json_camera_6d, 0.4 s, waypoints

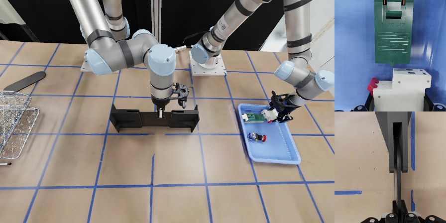R -31 8 644, -6 50 86, 1 87 -50, 7. L 607 27 819, -5 50 86, -9 -86 49, 64. Camera 709, 6 -50 -87
{"right": {"position": [-0.031, 0.008, 0.644], "rotation": [0.998, 0.019, 0.061, 0.014, 0.867, -0.498], "gripper": 0.007}, "left": {"position": [0.607, 0.027, 0.819], "rotation": [-0.995, 0.051, -0.092, -0.090, -0.864, 0.495], "gripper": 0.064}}

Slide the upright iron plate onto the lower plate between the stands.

{"right": {"position": [-0.032, 0.008, 0.645], "rotation": [0.998, 0.017, 0.063, 0.017, 0.867, -0.497], "gripper": 0.040}, "left": {"position": [0.607, 0.027, 0.819], "rotation": [-0.995, 0.050, -0.091, -0.089, -0.864, 0.495], "gripper": 0.024}}
